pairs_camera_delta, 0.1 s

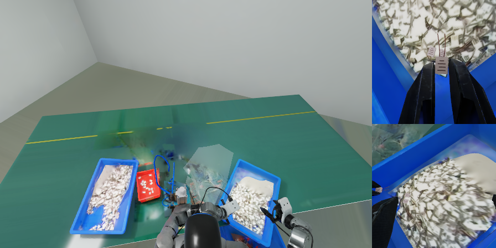R 419 412 823, -37 -14 92, 92 -21 34, 82. L 257 484 915, 64 24 73, 39 72 -58, 9. Camera 1094, 2 -67 -74

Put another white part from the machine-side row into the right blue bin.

R: position x=+0 y=+0 z=+0 rotation rx=+0.1 ry=-0.1 rz=-0.1 | L: position x=+14 y=-6 z=+10 rotation rx=+0.6 ry=-0.4 rz=+1.0 grip=-9
